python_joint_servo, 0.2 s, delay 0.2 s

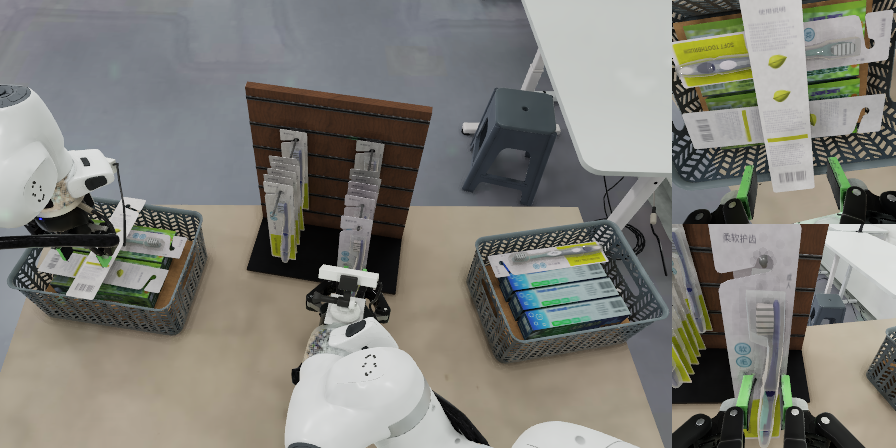R joints 23 7 21 -122 -95 128 125, 585 -61 196, 93 -19 -33, -20 -98 1, 20. L joints 9 17 -12 -88 5 101 8, 632 402 183, -7 1 -100, -19 -98 0, 62. Camera 146 5 956, 59 -4 -81, -2 -100 3
right.servo_j([0.408, 0.126, 0.362, -2.125, -1.657, 2.235, 2.184])
right.gripper.move(0.020)
left.servo_j([0.158, 0.290, -0.216, -1.544, 0.093, 1.767, 0.143])
left.gripper.move(0.062)

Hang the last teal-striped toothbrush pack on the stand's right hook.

right.servo_j([0.399, 0.192, 0.341, -2.066, -1.718, 2.229, 2.211])
right.gripper.move(0.000)
left.servo_j([0.155, 0.292, -0.208, -1.629, 0.098, 1.859, 0.136])
left.gripper.move(0.063)
